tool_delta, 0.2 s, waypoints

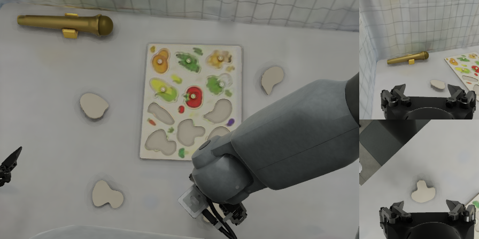R 78 1003 143, 4 100 -3, -69 5 72, 89. L -337 855 234, 33 56 76, 93 -3 -37, 89. Camera 1086, 0 95 31, 100 0 0

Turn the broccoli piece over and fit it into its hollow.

R500500521500500500494
